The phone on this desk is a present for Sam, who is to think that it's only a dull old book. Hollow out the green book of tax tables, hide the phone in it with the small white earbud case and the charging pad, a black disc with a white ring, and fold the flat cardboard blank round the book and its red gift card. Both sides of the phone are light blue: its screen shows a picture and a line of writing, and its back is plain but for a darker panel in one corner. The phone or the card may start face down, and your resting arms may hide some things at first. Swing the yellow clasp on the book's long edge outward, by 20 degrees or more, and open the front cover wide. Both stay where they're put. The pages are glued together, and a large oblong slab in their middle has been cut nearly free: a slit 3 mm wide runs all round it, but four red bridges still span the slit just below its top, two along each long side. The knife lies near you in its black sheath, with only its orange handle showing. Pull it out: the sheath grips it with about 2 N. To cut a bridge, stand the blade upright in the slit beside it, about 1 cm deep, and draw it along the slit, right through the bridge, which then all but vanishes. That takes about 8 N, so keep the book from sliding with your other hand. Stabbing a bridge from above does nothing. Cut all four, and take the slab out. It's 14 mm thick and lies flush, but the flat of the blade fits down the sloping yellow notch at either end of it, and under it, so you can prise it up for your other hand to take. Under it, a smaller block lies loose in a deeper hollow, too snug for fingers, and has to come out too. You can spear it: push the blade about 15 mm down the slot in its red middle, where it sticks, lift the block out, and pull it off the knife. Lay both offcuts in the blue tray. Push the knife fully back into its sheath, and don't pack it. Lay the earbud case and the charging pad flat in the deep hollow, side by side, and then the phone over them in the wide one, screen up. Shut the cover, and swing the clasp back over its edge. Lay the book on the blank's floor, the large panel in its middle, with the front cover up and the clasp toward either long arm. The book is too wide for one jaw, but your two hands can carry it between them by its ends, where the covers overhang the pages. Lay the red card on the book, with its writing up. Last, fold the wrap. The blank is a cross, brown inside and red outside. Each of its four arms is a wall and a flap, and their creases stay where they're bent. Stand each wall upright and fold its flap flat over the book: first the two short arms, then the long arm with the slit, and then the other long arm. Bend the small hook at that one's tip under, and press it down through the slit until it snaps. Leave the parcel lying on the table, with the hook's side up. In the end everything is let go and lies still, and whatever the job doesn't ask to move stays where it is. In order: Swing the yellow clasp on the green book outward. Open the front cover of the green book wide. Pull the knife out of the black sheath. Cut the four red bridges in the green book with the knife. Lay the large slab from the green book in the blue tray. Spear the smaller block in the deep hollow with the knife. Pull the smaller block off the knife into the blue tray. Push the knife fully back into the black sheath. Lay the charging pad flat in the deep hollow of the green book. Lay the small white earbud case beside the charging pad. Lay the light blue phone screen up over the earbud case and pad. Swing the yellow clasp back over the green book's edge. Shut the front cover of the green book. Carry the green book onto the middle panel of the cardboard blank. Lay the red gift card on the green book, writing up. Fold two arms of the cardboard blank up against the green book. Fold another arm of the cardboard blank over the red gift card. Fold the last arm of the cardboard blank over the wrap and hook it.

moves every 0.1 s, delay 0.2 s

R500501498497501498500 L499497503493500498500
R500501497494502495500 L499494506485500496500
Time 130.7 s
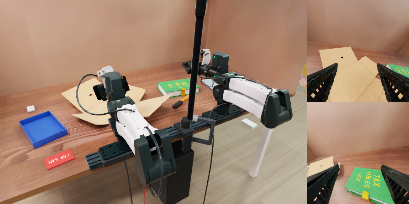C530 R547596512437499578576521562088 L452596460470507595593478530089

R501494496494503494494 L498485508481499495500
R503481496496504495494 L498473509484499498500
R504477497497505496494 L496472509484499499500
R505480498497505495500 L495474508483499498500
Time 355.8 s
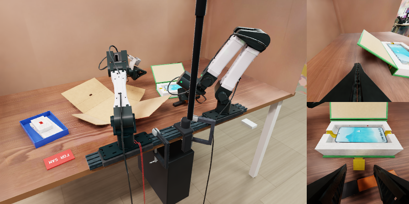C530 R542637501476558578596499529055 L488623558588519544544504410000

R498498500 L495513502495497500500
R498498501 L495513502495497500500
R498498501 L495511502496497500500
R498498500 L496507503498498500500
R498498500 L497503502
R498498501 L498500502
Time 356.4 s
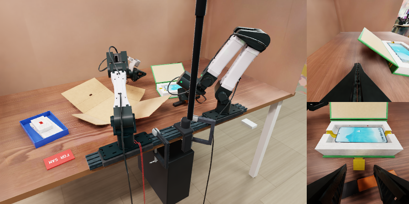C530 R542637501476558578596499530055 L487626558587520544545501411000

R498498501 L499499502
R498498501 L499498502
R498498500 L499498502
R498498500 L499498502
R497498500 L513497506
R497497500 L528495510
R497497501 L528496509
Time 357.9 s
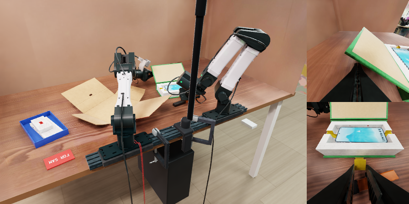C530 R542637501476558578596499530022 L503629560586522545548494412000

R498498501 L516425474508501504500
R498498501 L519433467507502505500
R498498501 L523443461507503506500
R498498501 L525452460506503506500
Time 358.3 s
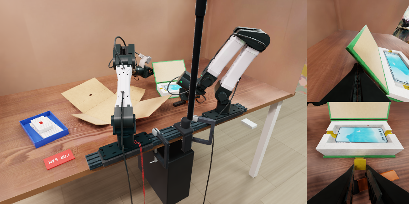C530 R542637501476558578596500529022 L504617552584526547550493414000

R498498501 L526461458506504507500
R499498501 L526468455505504507500
R499498501 L525474455505504507500
R499498501 L523482455505503508500
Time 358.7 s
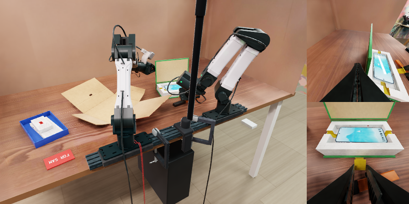C530 R542637501476558578595500530022 L508611540583532546550493414000

R498498501 L521490455504503508500
R499498501 L520495457503503507500
R499498501 L517503461503503507500
R499498501 L514510464503503507500
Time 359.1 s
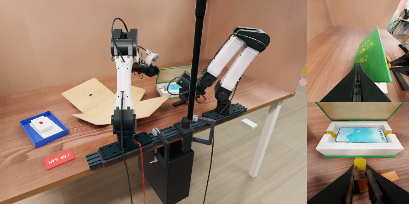C530 R542637501476558578595499530022 L513612527581539544549494413000

R499498500 L512512467503502508500
R499498500 L510516472504502508500
R499498501 L508515478505502507500
R499498501 L507514483505502507500
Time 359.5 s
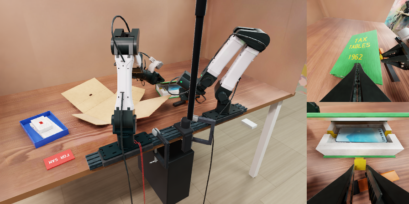C530 R542637501476558578595499530022 L516622515579547541549494413000

R499498501 L506509487504502505500
R499498501 L506508491504502505500
R499498501 L505509492503502504500
R499498501 L505511493502502504500
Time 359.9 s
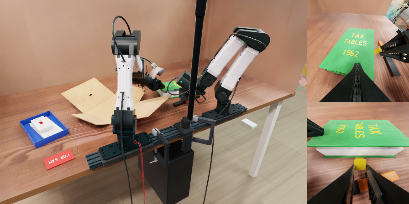C530 R542637501476558578595499530022 L516627512577549541549497413000

R499498501 L506513492501502504500
L506514492501502503500
L506514492501502503500
L506515492500502503500
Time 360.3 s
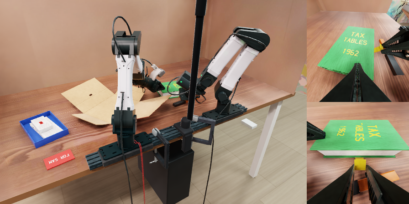C530 R542637501476558578595499530022 L515629512576550542549499413000

L505518491499502503500
L505520490498502504500
L505519489497501504500
L504519489497501504500
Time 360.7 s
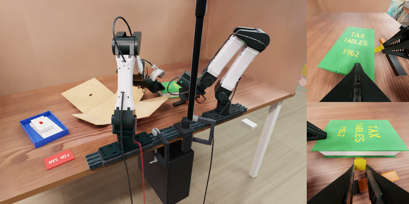C530 R542637501476558578595499530022 L516629513576549543548501412000

L504519489496501504500
L504519489496501504500
L504519489497501504500
L504519489496501504500
L504519489496501504500
L504519489496501503500
L504519489496501503500
R499497502493501498490 L504519489496501503500
R499495504485500495490 L504519489496501503500
R497494504479499495490 L504519489496501504500
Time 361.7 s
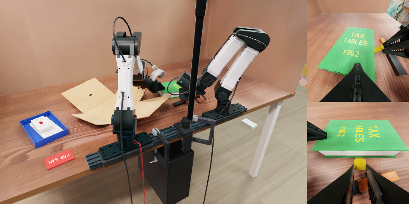C530 R542637501477559577595499530022 L516629513576549542548502412000

R498494505478499495490 L504519489496500503500
R497495505478498494490 L504519489496500503500
R497495506478498494490 L504519489495500503500
R496497506477498494490 L503519489494500503500
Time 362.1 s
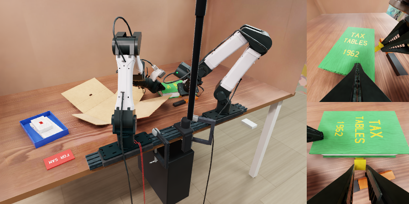C530 R541634502483578560596499529022 L516629513576548543547503412000

R496497506477498495490 L503519489494500503500
R497498503484498497490 L503518489495500503500
R497499503484498497490 L503518489495500503500
R497499504481499496490 L503518489494500503500
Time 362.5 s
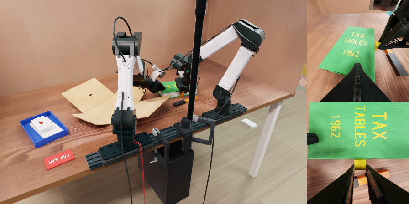C530 R541633504489591540596498529022 L516629513576548543547503412000

R497499503485499497490 L503519489494500503500
R497499503484499497490 L503518489495500503500
R497500504481499496490 L503518489495500503500
R497500503484499498490 L503518489495500503500
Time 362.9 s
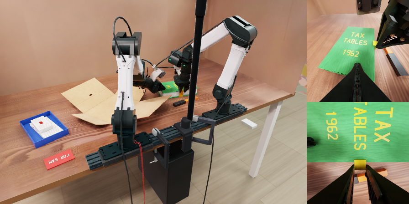C530 R541632505494597525596498529022 L516629513576548543547503412000

R497501501491499501490 L503519489494500503500
R498501498494499502490 L503519488494500503500
R498501497495500502490 L503518488494500503500
R498501497495500502490 L503519488494500503500
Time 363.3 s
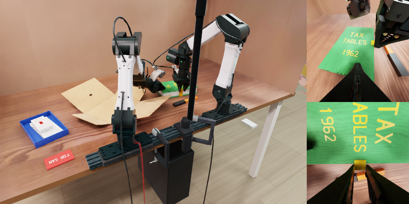C530 R540631507498599516595497530022 L516629513576548544548504412000

R497501497495500502490 L503519488494500503500
R498501497495500502490 L503518488494500503500
R497501497495500502490 L503519488494500503500
R497501497495500502490 L503518488494500503500
R499500498498500501490 L502504491496500502500
R501499500500500500490 L501489494497500502500
L501489494497500502500
R501499500500500500524 L500477499500500501500
R501499499500500501524 L500465505503499500500
